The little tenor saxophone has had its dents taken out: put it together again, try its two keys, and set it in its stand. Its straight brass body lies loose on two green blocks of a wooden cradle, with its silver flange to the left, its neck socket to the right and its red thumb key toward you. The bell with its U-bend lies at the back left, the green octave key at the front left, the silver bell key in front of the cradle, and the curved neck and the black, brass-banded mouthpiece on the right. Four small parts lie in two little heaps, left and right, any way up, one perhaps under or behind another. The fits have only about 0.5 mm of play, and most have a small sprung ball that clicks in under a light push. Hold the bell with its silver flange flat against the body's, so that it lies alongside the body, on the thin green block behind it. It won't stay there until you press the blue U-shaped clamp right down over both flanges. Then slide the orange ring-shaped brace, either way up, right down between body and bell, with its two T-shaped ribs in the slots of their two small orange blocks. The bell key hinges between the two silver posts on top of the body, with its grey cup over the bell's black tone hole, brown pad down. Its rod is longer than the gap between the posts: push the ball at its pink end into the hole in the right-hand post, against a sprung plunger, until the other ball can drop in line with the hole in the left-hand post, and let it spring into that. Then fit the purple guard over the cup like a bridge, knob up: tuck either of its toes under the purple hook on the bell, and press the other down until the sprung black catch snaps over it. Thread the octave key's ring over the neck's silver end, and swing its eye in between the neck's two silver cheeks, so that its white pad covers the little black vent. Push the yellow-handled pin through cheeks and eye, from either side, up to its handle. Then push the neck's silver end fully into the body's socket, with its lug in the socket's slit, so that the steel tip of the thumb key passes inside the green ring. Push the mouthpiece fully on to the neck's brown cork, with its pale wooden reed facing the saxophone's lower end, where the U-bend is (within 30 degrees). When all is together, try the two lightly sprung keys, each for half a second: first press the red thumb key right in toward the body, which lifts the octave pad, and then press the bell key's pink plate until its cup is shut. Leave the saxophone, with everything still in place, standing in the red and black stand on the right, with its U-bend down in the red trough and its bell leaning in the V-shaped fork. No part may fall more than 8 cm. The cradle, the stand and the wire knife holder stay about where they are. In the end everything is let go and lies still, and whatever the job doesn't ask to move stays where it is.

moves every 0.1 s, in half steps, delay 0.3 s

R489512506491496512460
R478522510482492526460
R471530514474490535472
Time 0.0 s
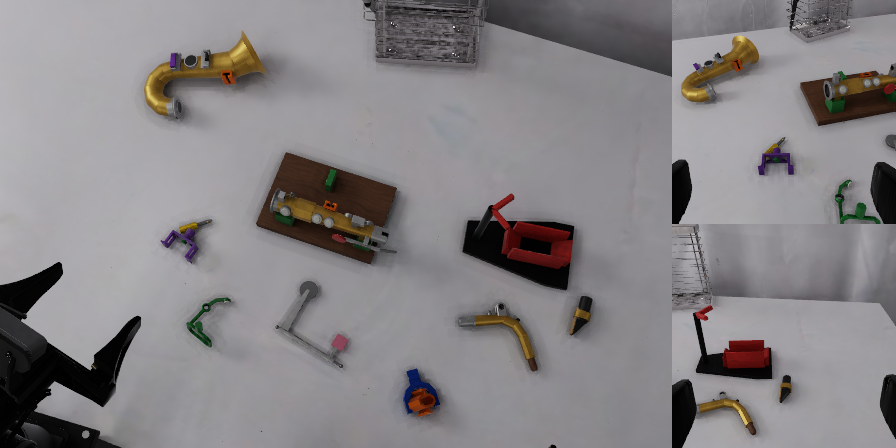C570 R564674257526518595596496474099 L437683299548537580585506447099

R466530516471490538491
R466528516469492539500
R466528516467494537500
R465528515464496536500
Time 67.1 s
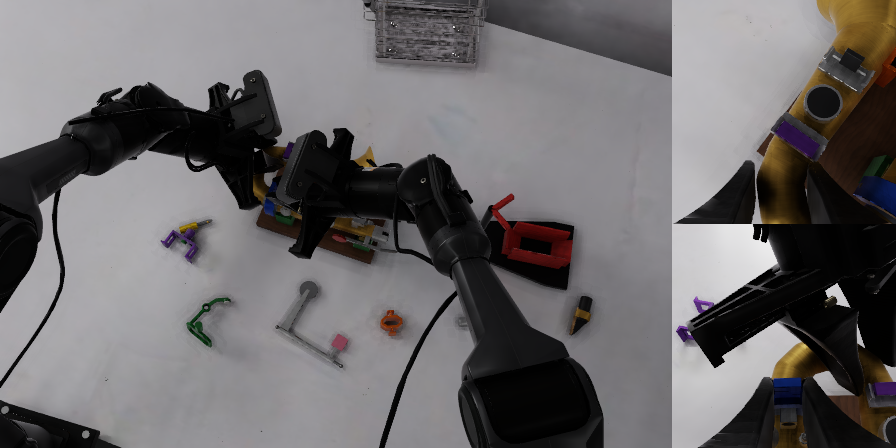C570 R481702339424558527533498595013 L480710354554581521527507404028

R512590481484500491490
R512590481484500491490
R512588481484500491490
R512588481484500491490
R511578483487500492490
R511566483487500492490
R512556485487500494490
R511546488490500495490
R509536488490500495490
R507526489492500496490
R506516492492500496490
R504508492495500498490
R502498495
R502488495498500501490
R501478497
R502468499501500502490
R501470497
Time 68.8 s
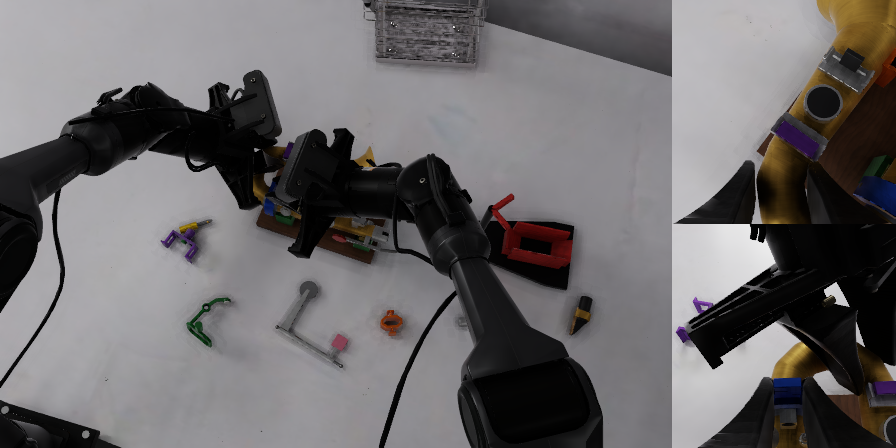C570 R481702339424559527533499594013 L480710354554581521527507404028

R501472497
R501472497
R502472499
R501472497
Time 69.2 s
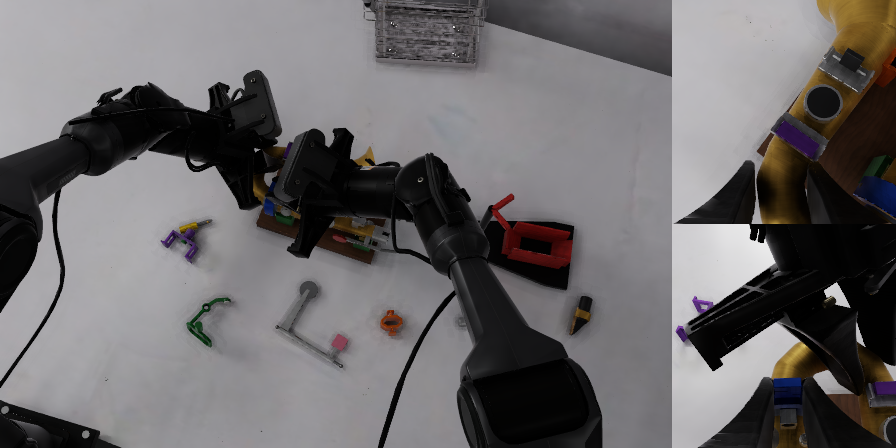C570 R481702339424560527533499594013 L480710354554581521527507404028

R501472497
R502474499
R502478499
R502494499
R499518498
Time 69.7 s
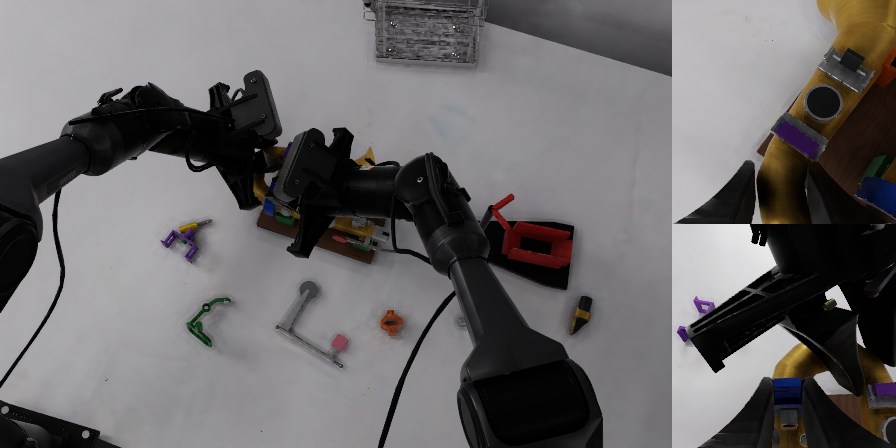C570 R481701339424559528533499594013 L480710354554581521527507404028

R499524498
R499522498
R499520498
R499516498
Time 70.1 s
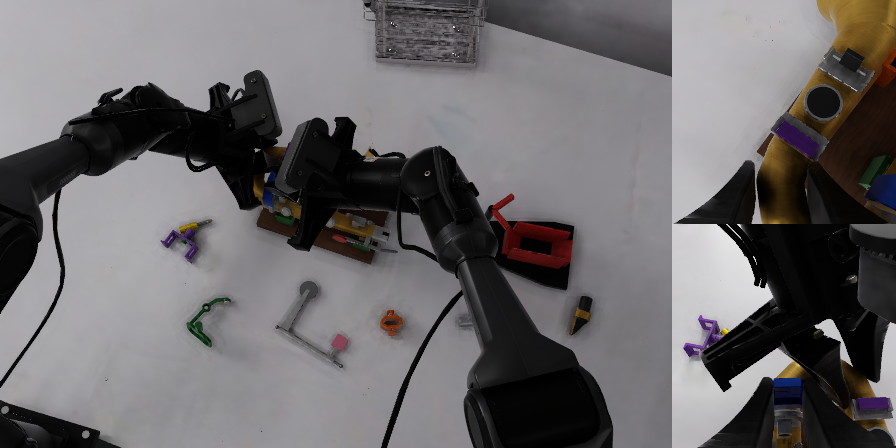C570 R481695339423557529534498594013 L480710354554581521527507404028

R499510498
R499504498
hold
hold
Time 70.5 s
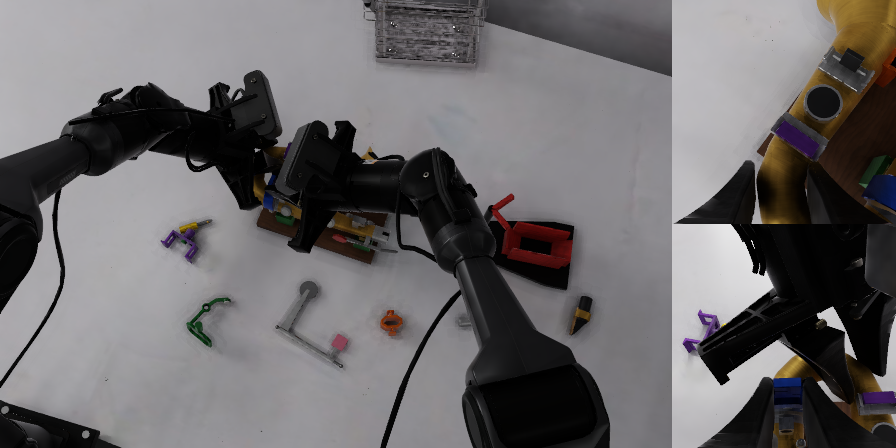C570 R481698339423558528534499594013 L480710354554581521527507404028

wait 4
R497504503
R494508502
R495508504
R498506505
R499502504
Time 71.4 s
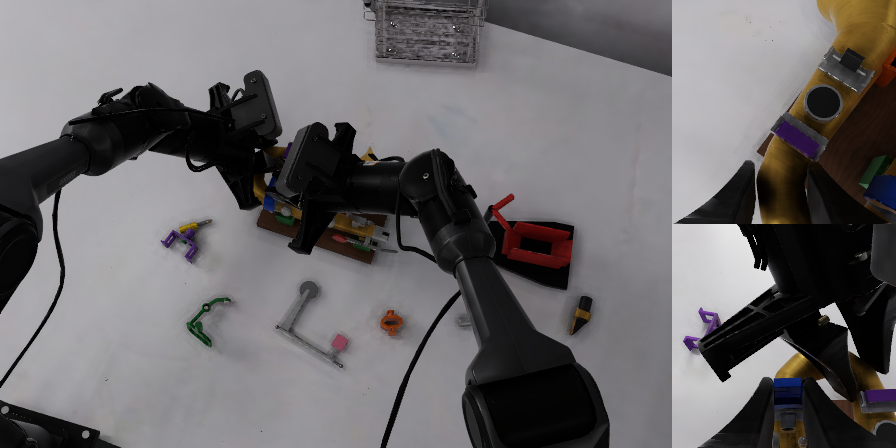C570 R481698338423558527533499594013 L480710354554581521527507404028

R499500504
R499506504
R501510502
R501514502
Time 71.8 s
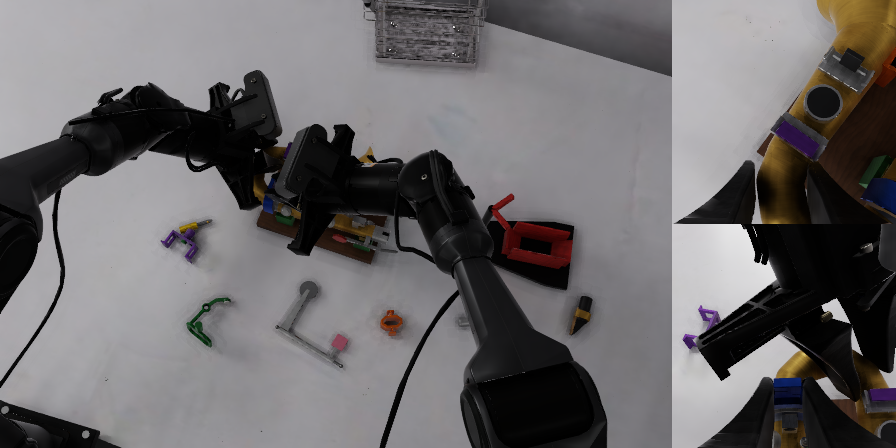C570 R481699338423558527533500594013 L480710354554581521527507404028

R502518499
R501522497497500499490
R503524497
R503528497
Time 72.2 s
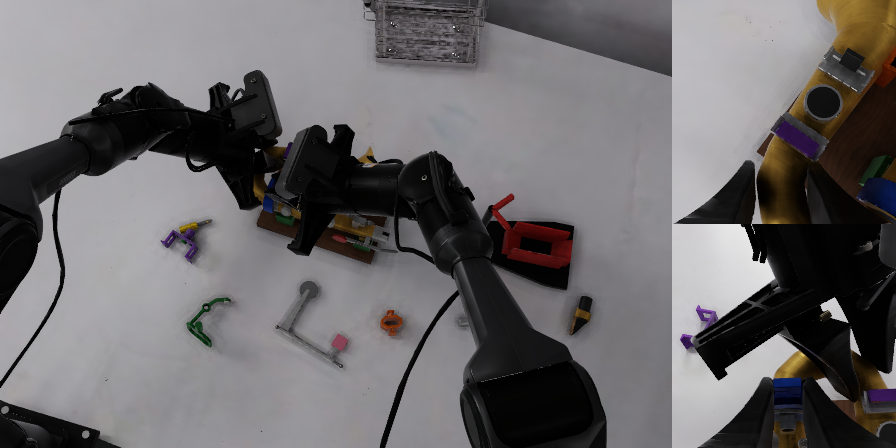C570 R481700339423558528533499594013 L480710354554581521527507404028

R503534497495500498490
R503536497494500496490
R502542495494500496490
R502544495494500496490
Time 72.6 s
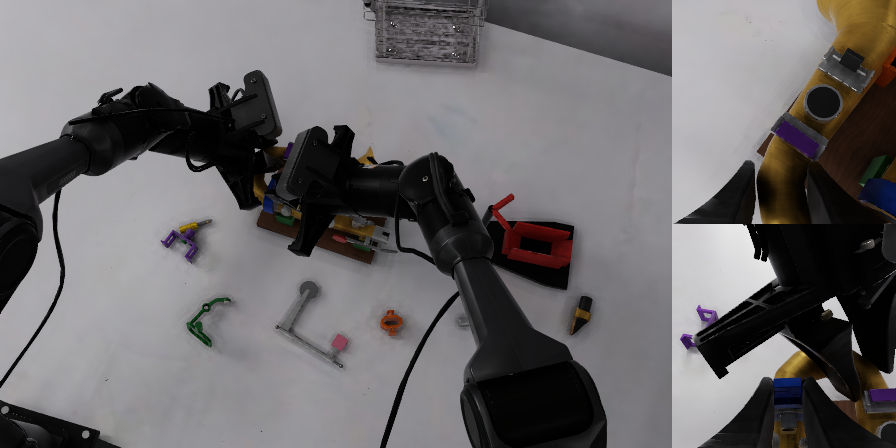C570 R481700339423557528533499594013 L480710354554581521527507404028

R502546495494500496490
R502546493494500494490
R504546492494500494490
R503548490494500494490
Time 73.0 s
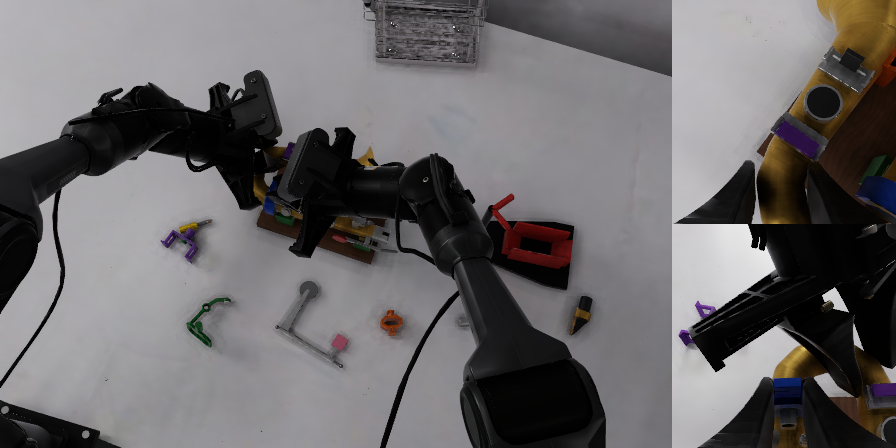C570 R481702339423558527533499594013 L480710354554581521527507404028

R503552490494500494490
R505558490492500494490
R505560490492500494490
R505558490491500493490
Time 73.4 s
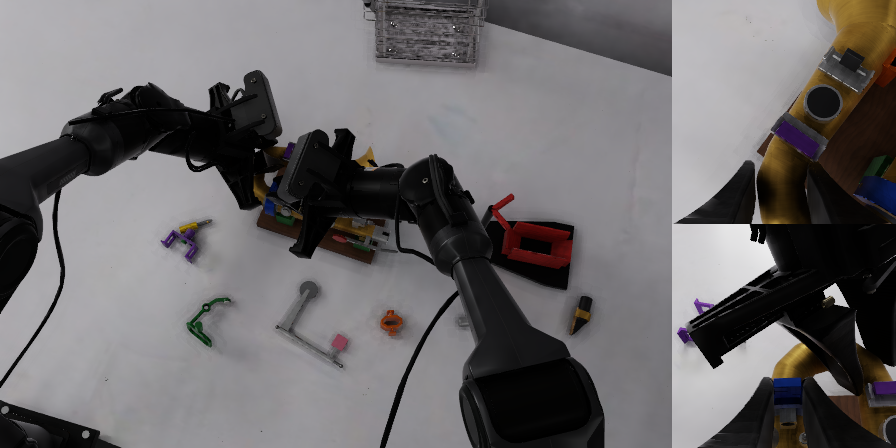C570 R481702339423558527533499594013 L480710354554581521527507404028

R505558490491500493490
R505558490491500493490
R505558490491500493490
R503558490491500493490
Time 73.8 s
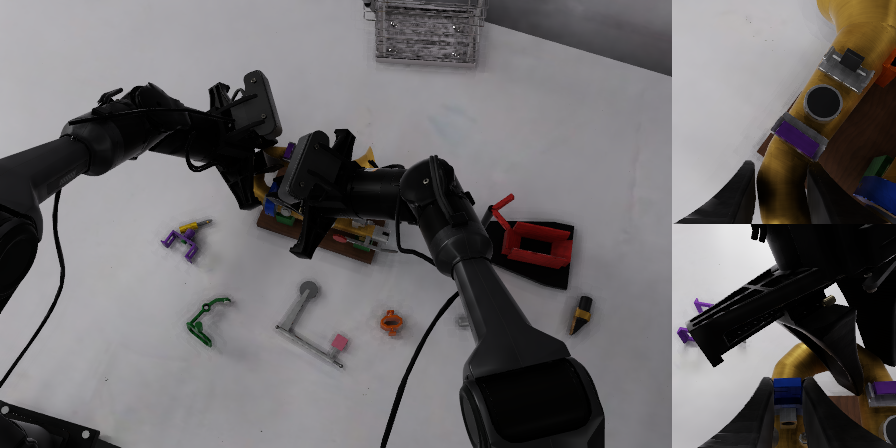C570 R481702339423557528533499594013 L480710354554581521527507404028

R503558490491500493490
R505558490491500493490
R505558490491500493490
R507562489489500493490
R509566488489500493490
R510570486487500494490
R512574485487500492490
R512572485487500492490
R510572486488500491490
R510572486488500491490
R512572485488500491490
R510572486488500491490
R510572486487500492490
R512572485487500492490
R510572486488500491490
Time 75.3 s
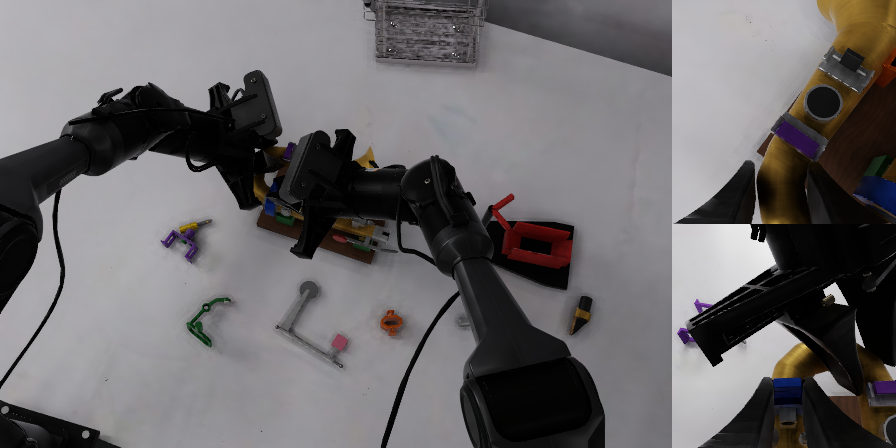C570 R481702339422557527533499594013 L480710354554581521527507404028

R509576484487500492490
R509582482487500492490
R509584482486498490490
R510588480486498490490
R510588480486500490490
R510588480486500490490
R508586480486500490490
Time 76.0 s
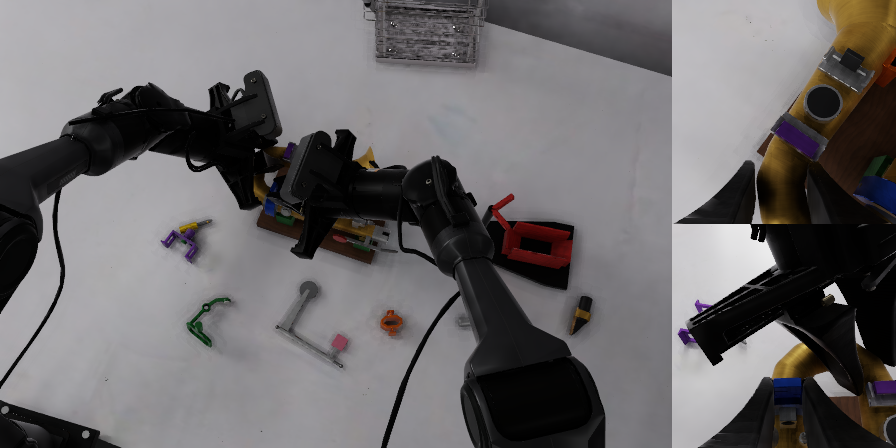C570 R481702339422556527533499595013 L480710354554581521527507404028

R508588480486500490490
R508588480485500488490
R510586480485500488490
R508586480485500488490
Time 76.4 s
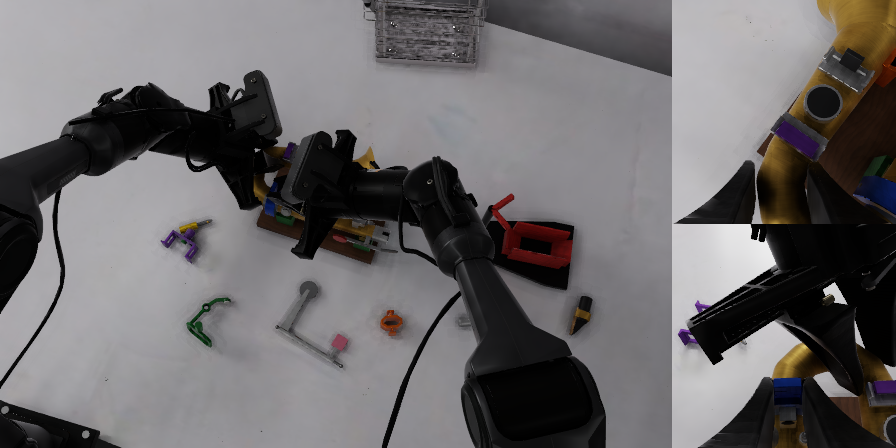C570 R481702339422556527533499595013 L480710354554581521527507404028

R508588480485500488490
R509574482486500490490
R509562484487500492490
R508552487489500493490
R507542489490500495490
R507534489492500494490
R506524492492500496490
R506514494494500496490
R505504496495502498490
R503494497496500499490
R504486499498500501490
R502476499
R497466499501500502490
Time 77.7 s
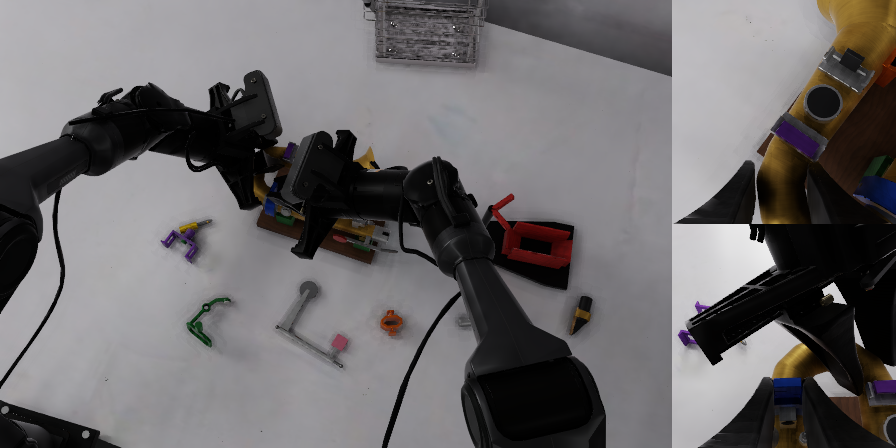C570 R481702339422556528533500594013 L480710354554581521527507404028

R497468499
R499470498
R499470498
R499470498
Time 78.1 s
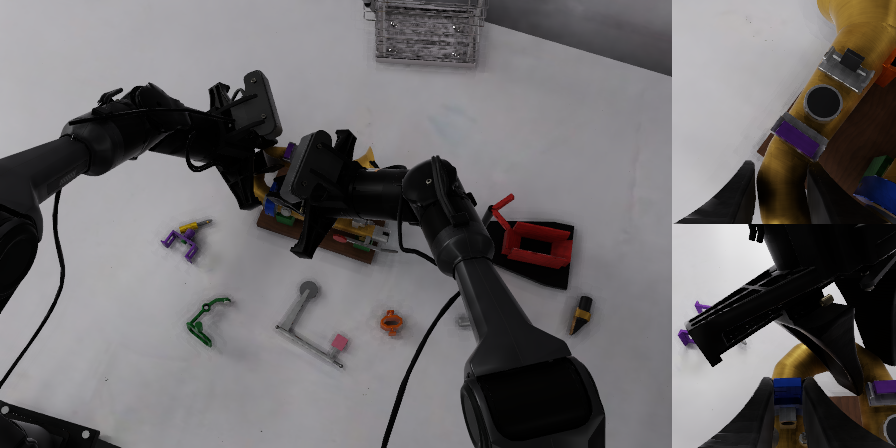C570 R481702339422556527533500594013 L480710354554581521527507404028

R499470498
R499470498
R499470498
R497472499
R497476499
R498478501
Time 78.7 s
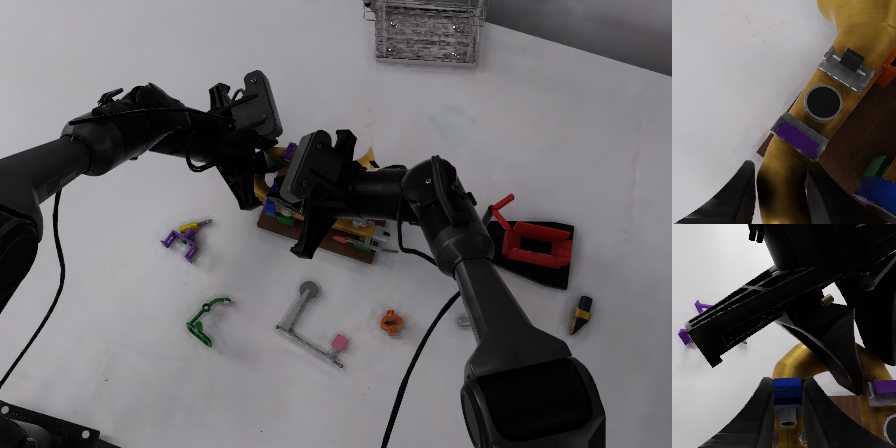C570 R482702338422557527533500594013 L481710353555581521527506404028

R498482501
hold
R503528501
R504538501
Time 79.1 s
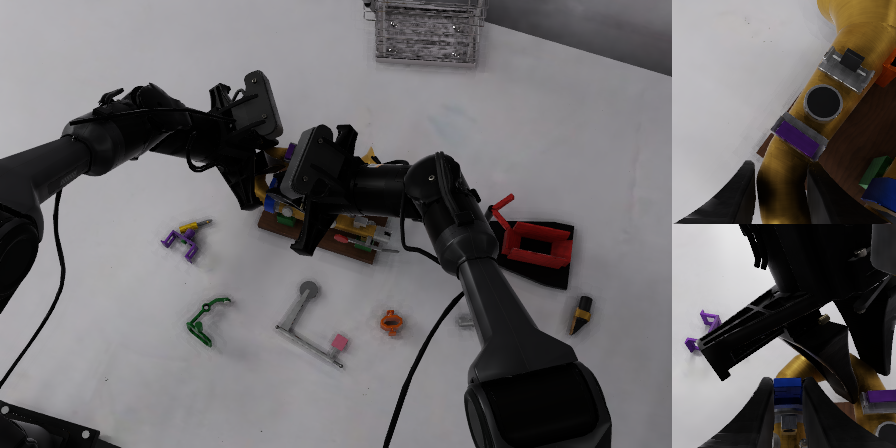C570 R481697338421555528533500594013 L481710353555581521528506404028

R504534501
R503528501
R503518501
R503510501
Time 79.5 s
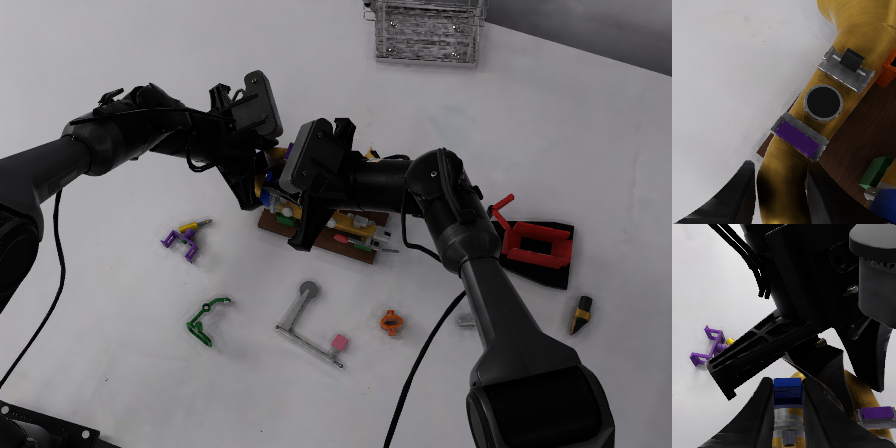C570 R481695339420553528533500594013 L481710353555581521528506404028

R503504501
hold
hold
hold
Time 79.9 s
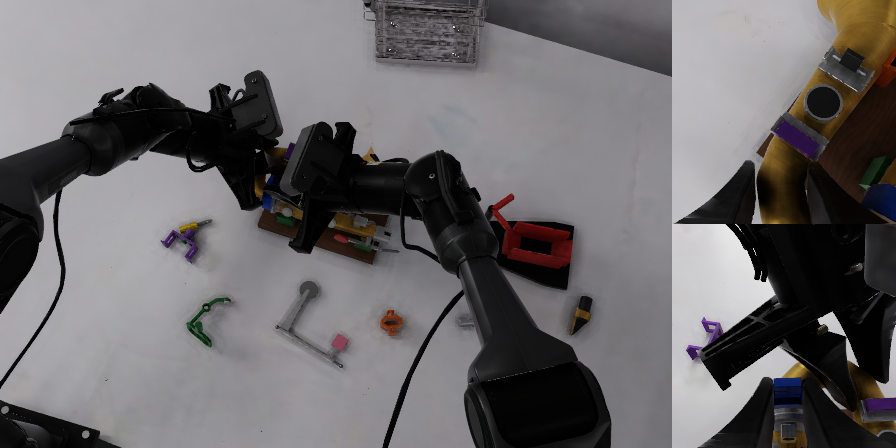C570 R481697339421554528533501594013 L481710353555581521528506404028

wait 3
R502504499
R504506501
R503508501
R503508503
R504508505
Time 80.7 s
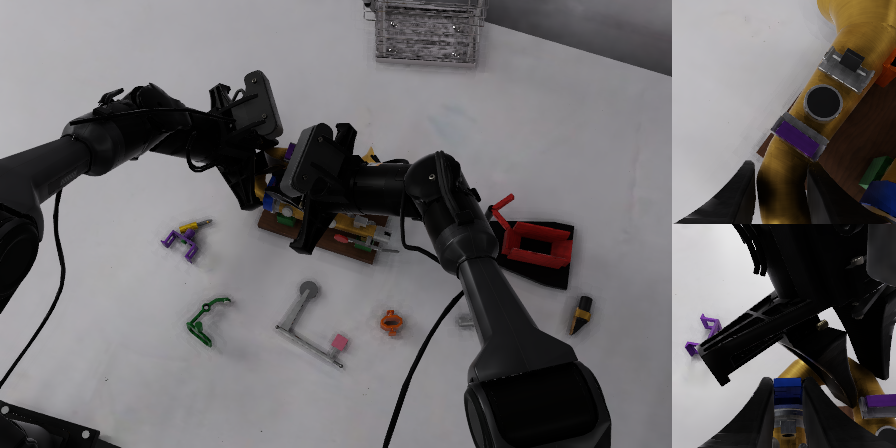C570 R481698338421555528533500594013 L481710353555581521528506404028

R503504503
R504502505
R501500504
R501504504
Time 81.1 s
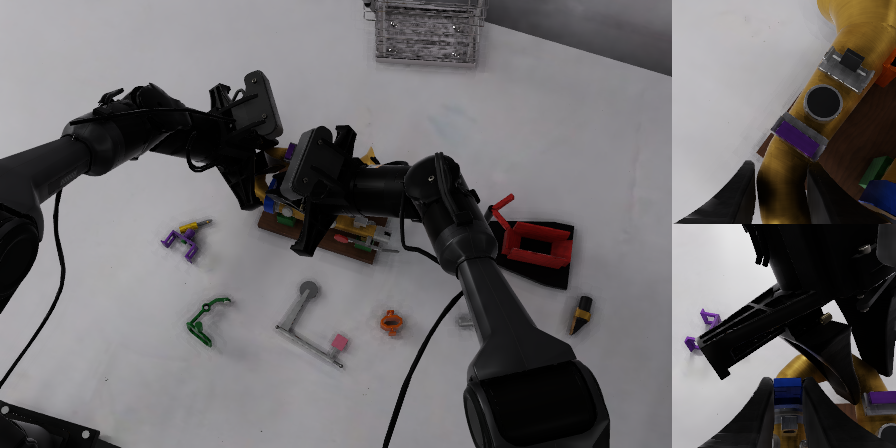C570 R481699338421556527532500595013 L481710353555581521528506404028

R501510502
R500512500498502501490
R500518500
R499522498497500499490
R499524498
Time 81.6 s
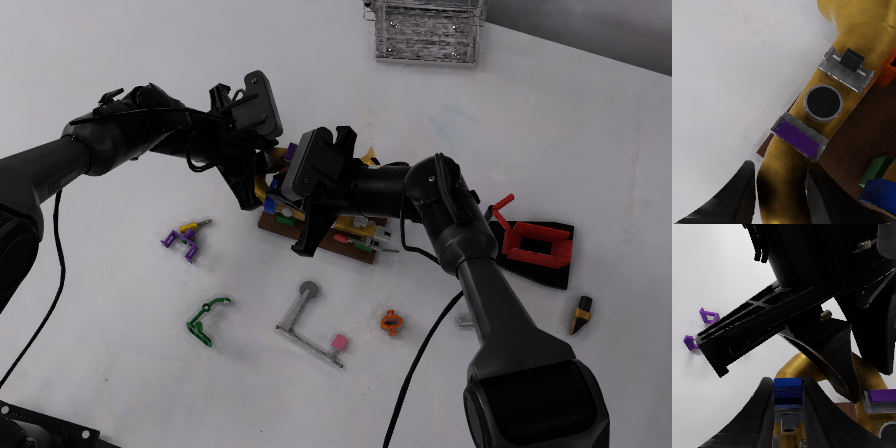C570 R482700338421555527533500595013 L481710353555581521528506404028

R499528496495500498490
R499534496
R499536496
R499538496495500498490
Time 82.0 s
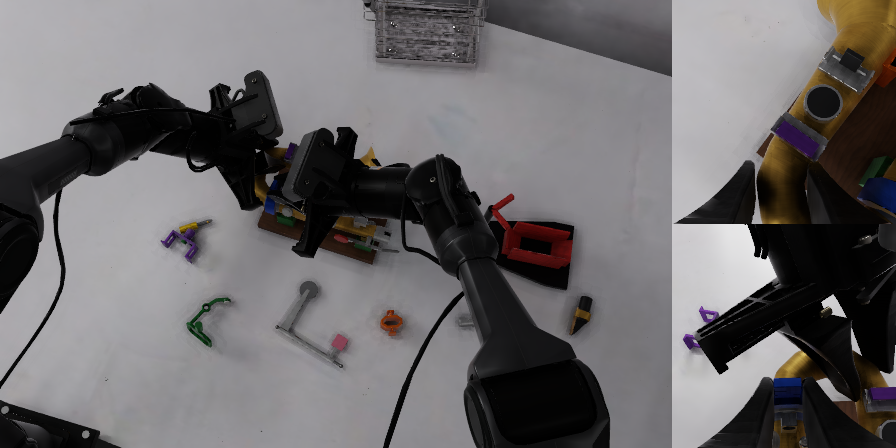C570 R482700338421555527533500595013 L481710353555581521528506404028

R500534494494500496490
R500536494494500496490
R500540494494500496490
R502546493494500496490
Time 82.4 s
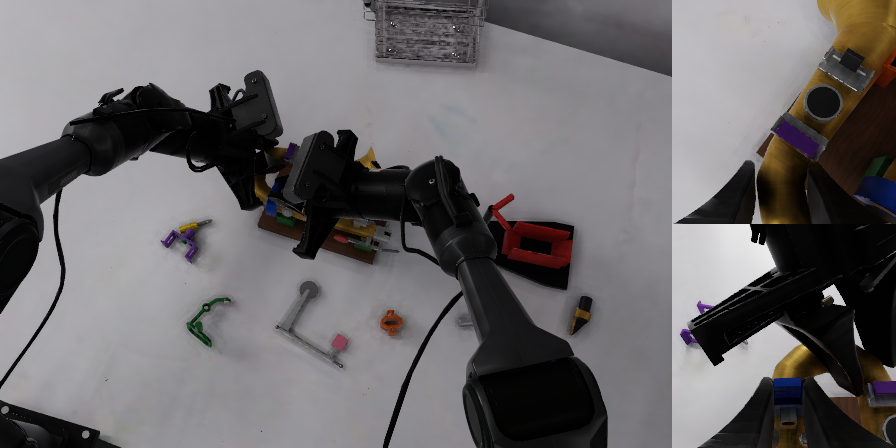C570 R482702338421556527533500595013 L481710353555581521528506404028

R502548493492500496490
R503552490492500494490
R503558490492500494490
R503560490492500494490
R503558490492500494490
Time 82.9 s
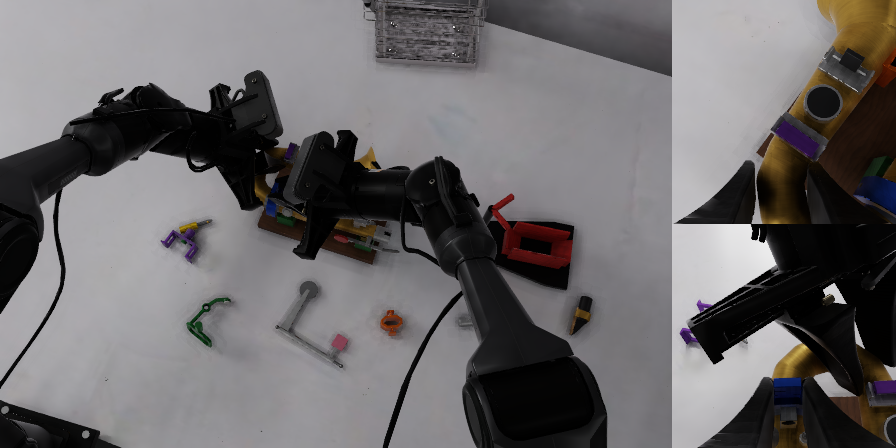C570 R482702338421555527532500595013 L481710353555581521528506404028

R503558490492500494490
R503558490491500493490
R503558490491500493490
R503558490491500493490
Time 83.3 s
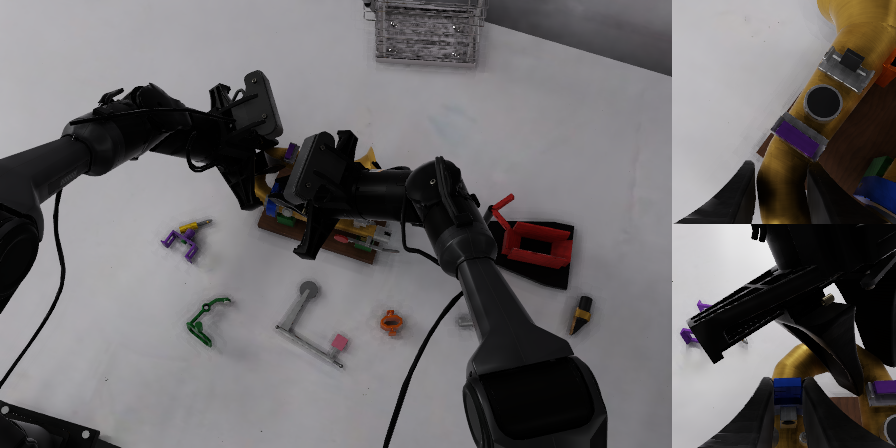C570 R482702338421555527532500595013 L481710353555581521528506404028

R503558490491500493490
R503558490491500493490
R503558490491500493490
R505564490489500493490
R508568487487500492490
R510572486486500490490
R510572486486500490490
R507570485486498490490
R507570485486498490490
R507570485486498490490
R507570485488498491490
R507570485488498491490
R507570485488498491490
R505570483488498491490
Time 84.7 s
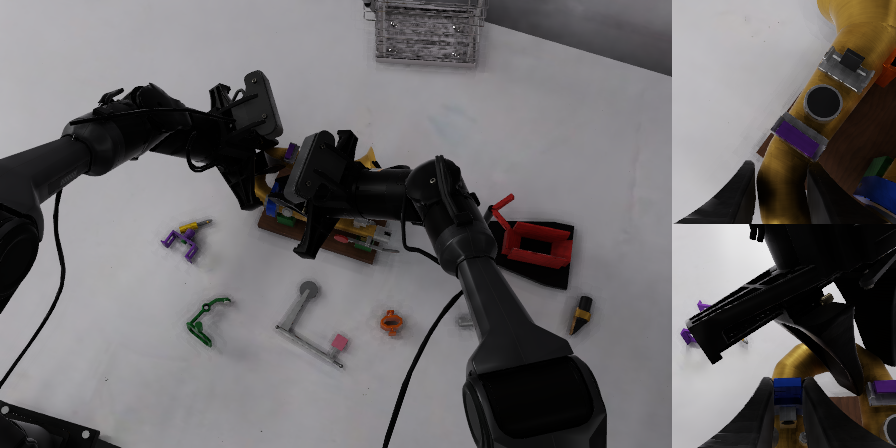C570 R482702338421555526532501595013 L481710353555581521528506404028

R507576483486498490490
R506582481485498488490
R507584478485498486490
R508584480485498486490
R509584482485498486490
R508584480486498486490
R510582481487498488490
R510582481487498488490
R510582480487498488490
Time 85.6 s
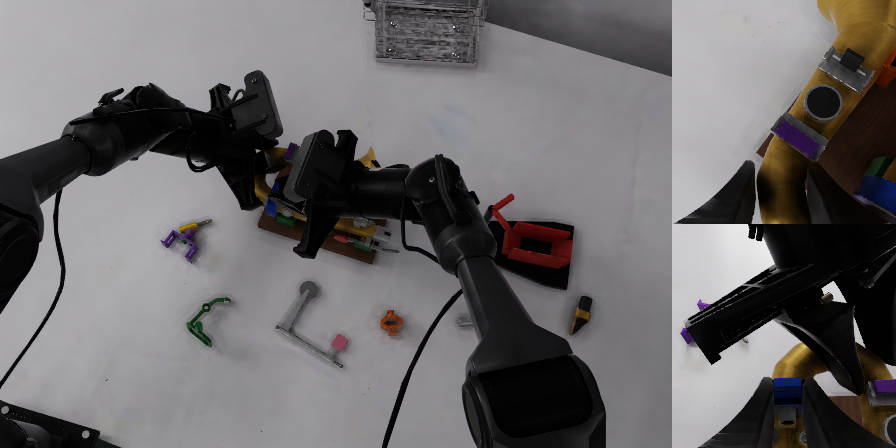C570 R482703338421556526532501595013 L481710353555581521528506404028

R510582480485500488490
R510582480485500488490
R509568484488500489490
R510556486488500491490
R510546486491500493490
R509536488491500493490
R507528489492500494490
R505516490494500496490
R504508492
R502498495497500497490
R502488495497500499490
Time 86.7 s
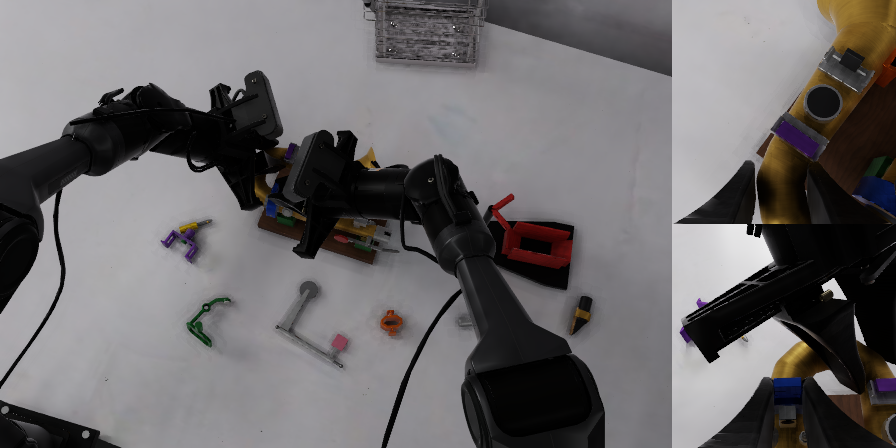C570 R482703339421556526532502595013 L481710353555581521528506404028

R501478497500500500490
R502470499501500502490
R502460499
R502462499
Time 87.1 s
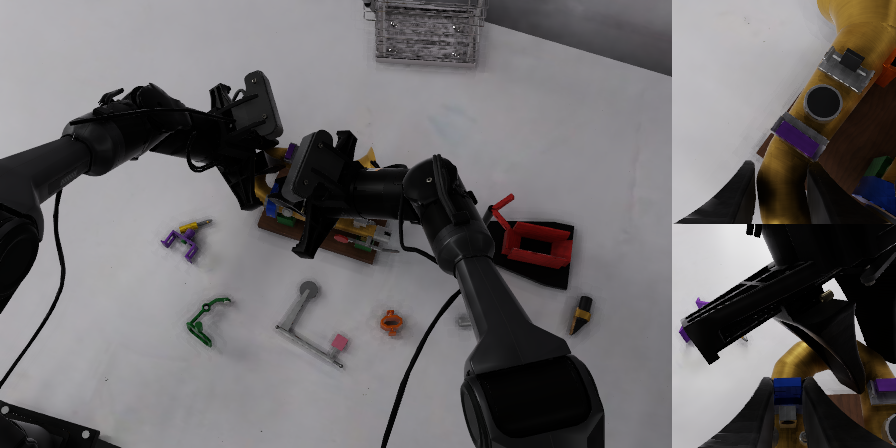C570 R482703339422557526533502594013 L481710353555581521528506404028

R502464499
R502464499
R502464499
R502464499
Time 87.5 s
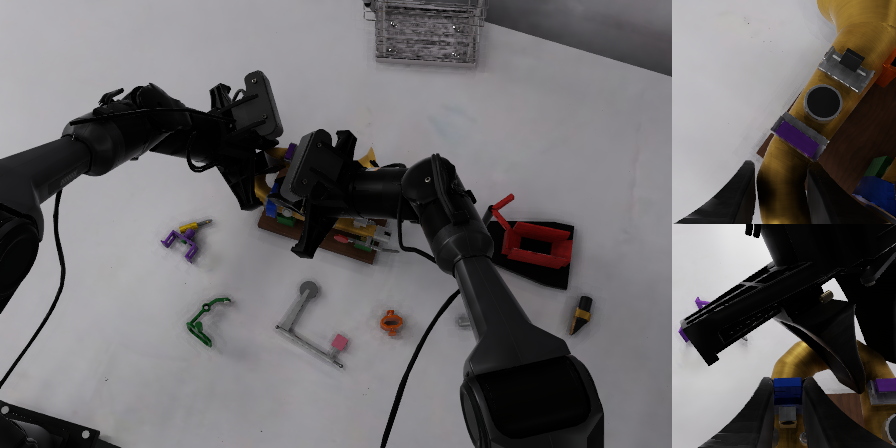C570 R482703339422558526533502594013 L481710353555581521527506404028

R502464499
R502464499
R502466499
R502466499504498505490
R502466499504498505490
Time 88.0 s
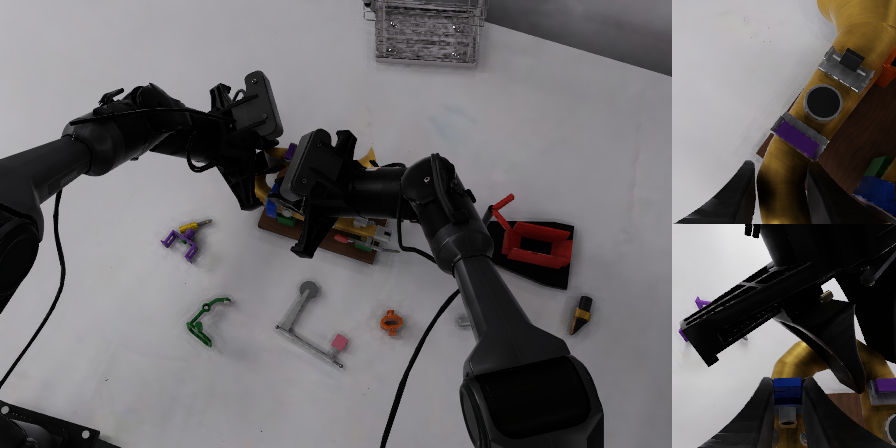C570 R482703338423558526533502594013 L481710353555581521527506404028

R502470499
R501482502
R498508501
R496520499
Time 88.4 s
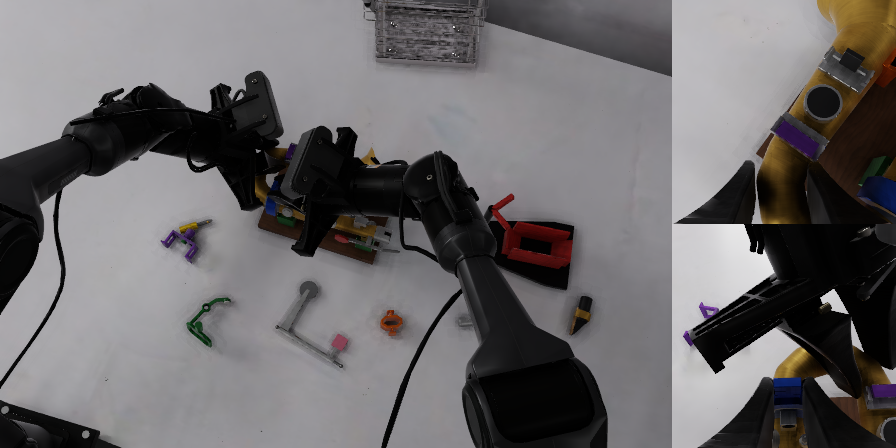C570 R482699338422557526533501595013 L481710353555581521527506404028

R495520498
R495520498
R496518499
R497514499
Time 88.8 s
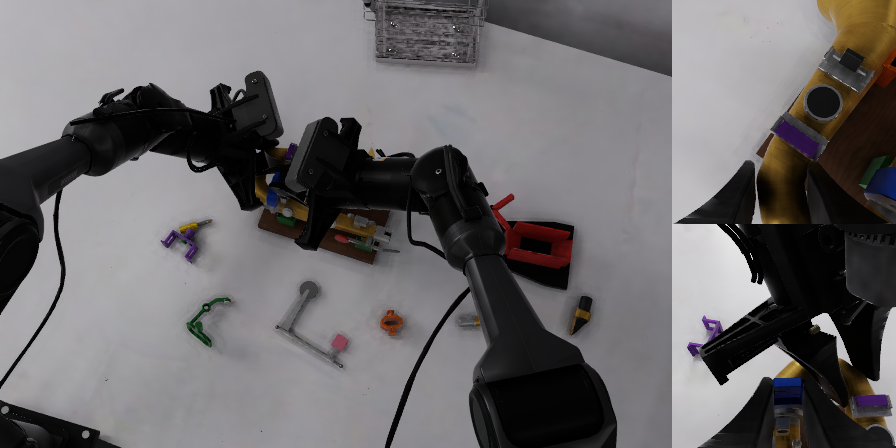C570 R483696339421555527533500595013 L481710353555581521527506404028

R500508500
hold
hold
hold
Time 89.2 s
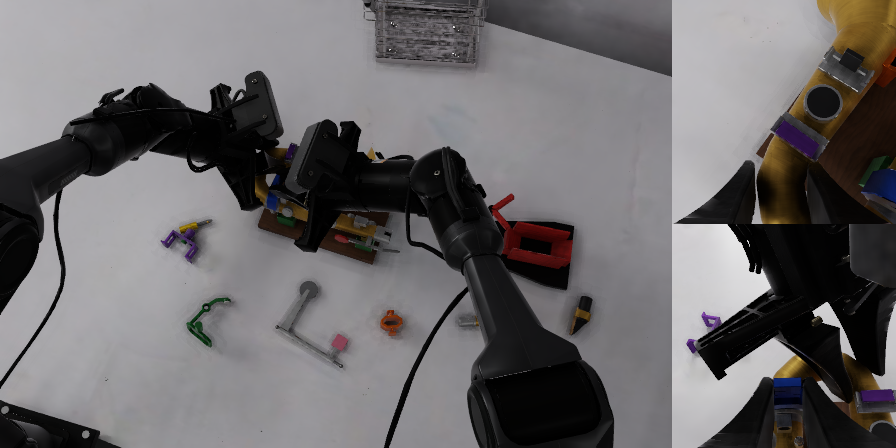C570 R483698339421555526533502594013 L481710353555581521527506404028

hold
hold
hold
hold
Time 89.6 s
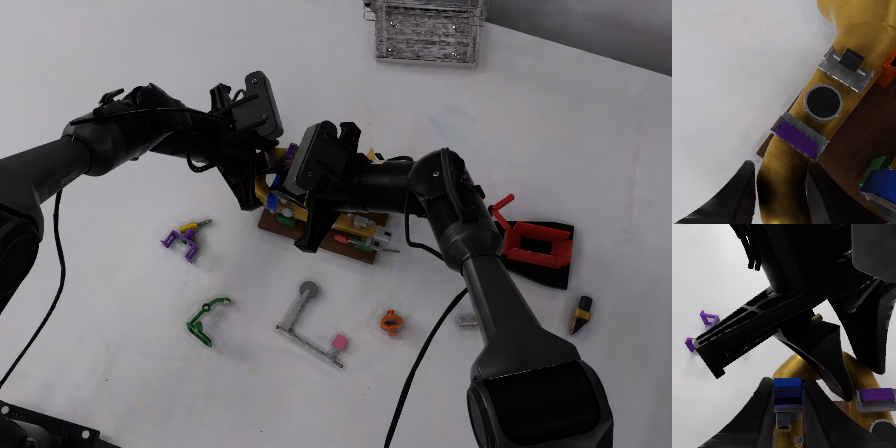C570 R482698339421556527533501594013 L481710353555581521527506404028

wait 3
R495502498499500498490
R490506497499498496490
R490506497
R495504498
R501504502
R501508502
R501508502
R501506502
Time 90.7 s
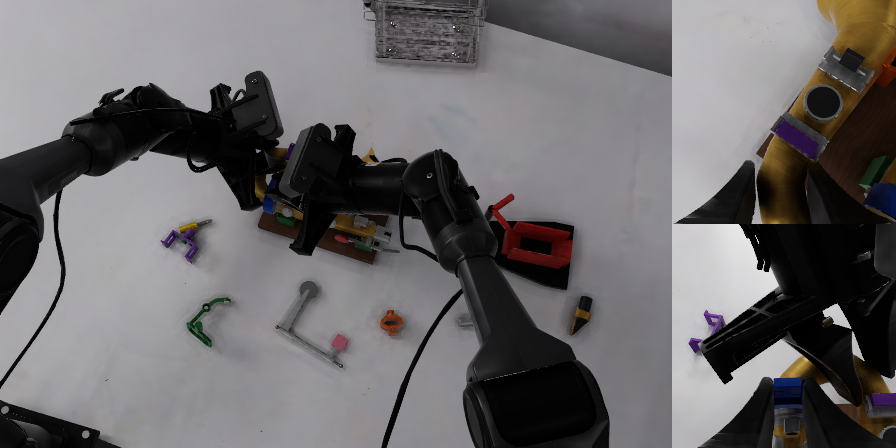C570 R481699338422556526532502595013 L481710353555581521527506404028

R502512499
R503520497499500496490
R503520497
R503524497497498497490
R502526495496498495490
R502530493494498496490
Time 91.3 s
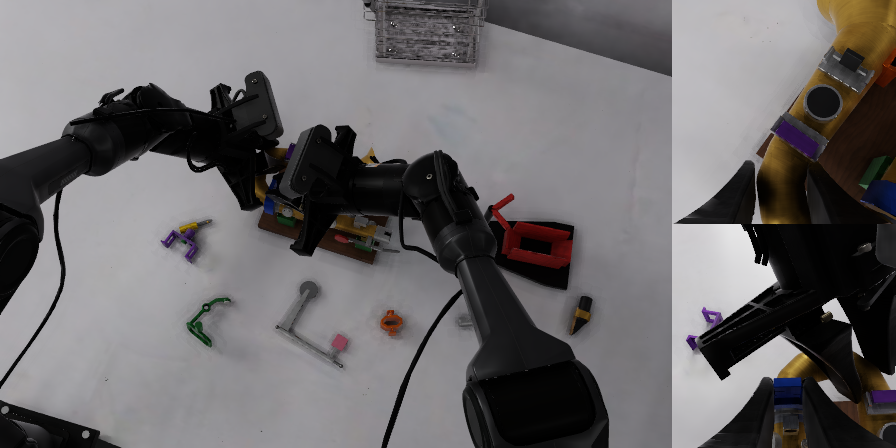C570 R482700338422557526533501594013 L481710353555581521527506404028

R501534491494498496490
R503540490494498496490
R504546488494496494490
R504548486492496494490
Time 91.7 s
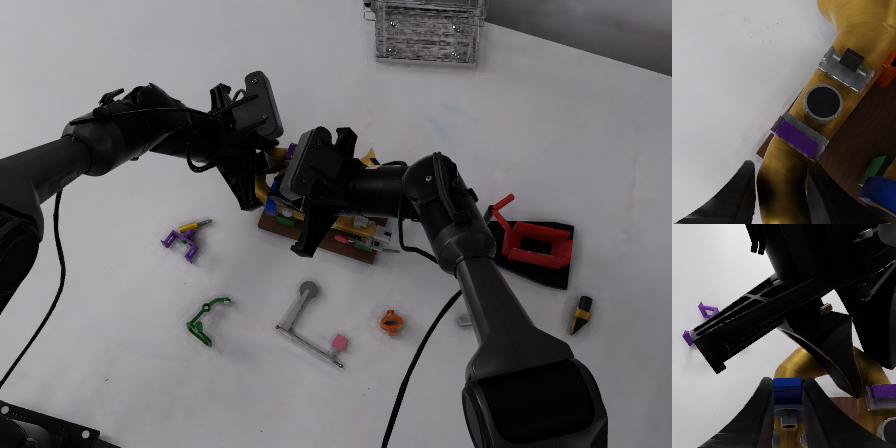C570 R482701338423557527533501594013 L481710353555581521527506404028

R505548485492498494490
R507550483489498493490
R508554480489496493490
R508556480487496494490
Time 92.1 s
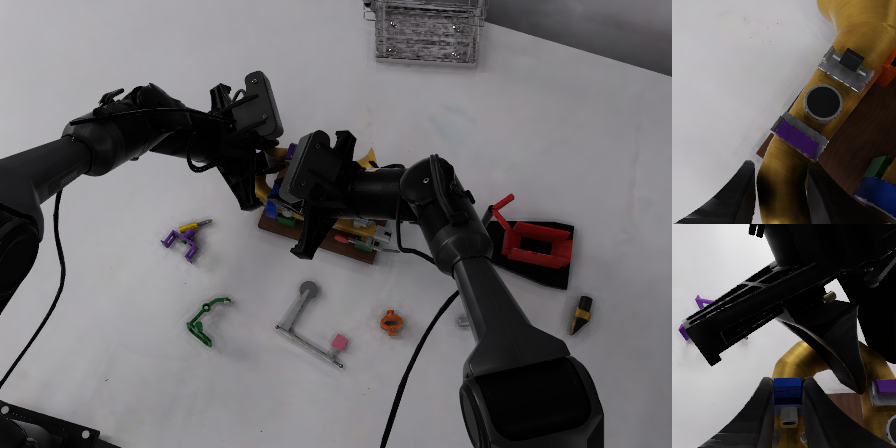C570 R482703338423558526533501594013 L481710353555581521527506404028

R507560478487496494490
R507566476487496492490
R508574474484496491490
R508572476485496493490
R510578475484496491490
R512584474484496491490
R512586473484496491490
R513590472481496490490
R513596472481496488490
R515598471481496488490
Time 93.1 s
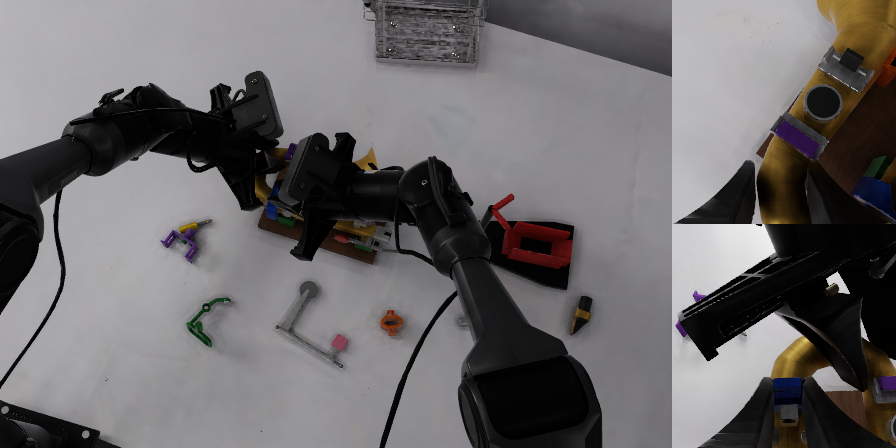C570 R482705338423559527533500594013 L481710353555581521527506404028

R513596472481496490490
R513596472481496490490
R513596472481496488490
R513596472481496488490
R513596472481496488490
R513596472483496487490
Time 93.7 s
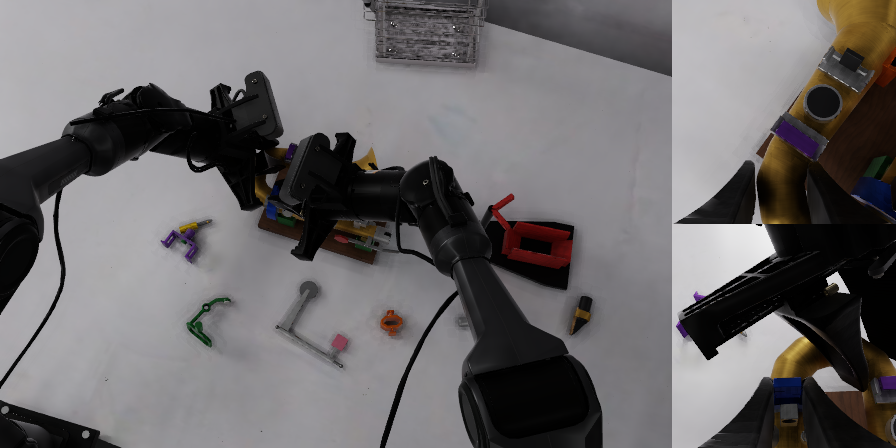C570 R482705338423558526533501594013 L481710353555581521527506404028

R513596472483496487490
R513596472483496487490
R510572480486498490514 L500500500502502499514
R508548487490498495508 L500500500502502499509
R506528492495500498505 L500500500500502500507
R502500499500500500500
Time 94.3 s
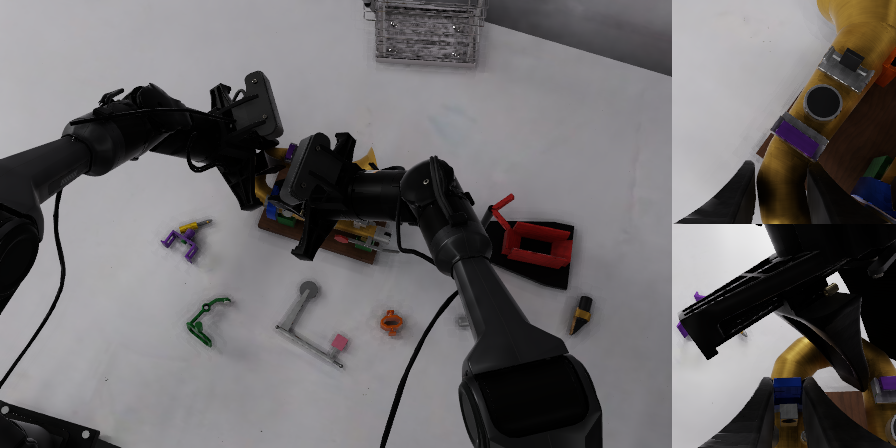C570 R482705338423558526533501595014 L481710353555581521527506404028

R501504497 L484476491501500502500
R503506497 L471452483498496501500
R503508497 L474454482
R519496489 L494450470489492500500
